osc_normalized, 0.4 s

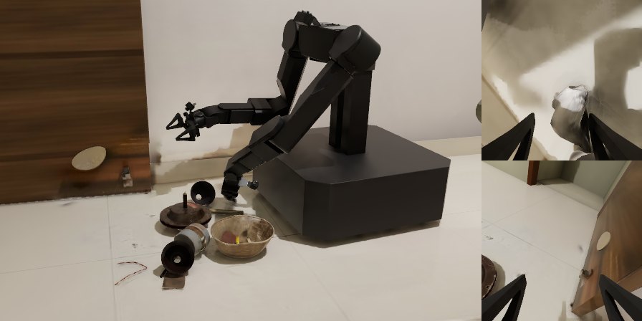R 516 -275 294, 95 15 -28, 24 -91 33, 79. L 307 -180 41, -14 -53 -83, 49 70 -53, 57. Camera 960 1679 902, -33 -88 -34, -94 35 0

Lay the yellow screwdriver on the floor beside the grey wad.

[0.000, 0.000, 0.000, 0.000, 0.000, 0.000, -0.60, 0.080, 0.315, 0.293, 0.046, 0.050, 0.139, -0.16]
